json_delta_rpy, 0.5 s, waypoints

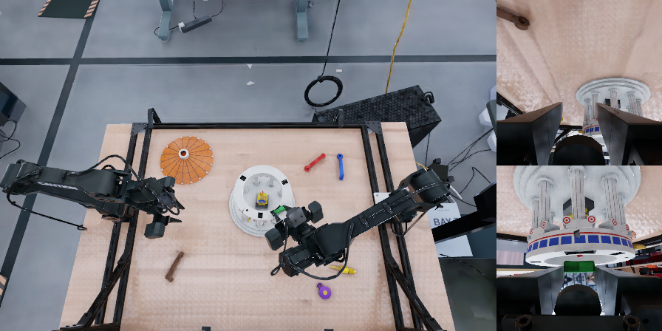R -28 -73 163, 70 49 -52, -55 83 4, 34. L -32 237 149, -10 -59 -80, 99 -7 -7, 37. Camera -265 1 1040, 41 3 -91, 1 -100 -2

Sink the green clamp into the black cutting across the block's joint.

{"right": {"position": {"x": 3.2, "y": 4.7, "z": -3.7}, "rotation": {"roll": -0.8, "pitch": -2.4, "yaw": 0.6}, "grip": 0.01}, "left": {"position": {"x": -0.2, "y": 0.1, "z": -0.2}, "rotation": {"roll": 0.1, "pitch": 0.0, "yaw": -0.1}}}
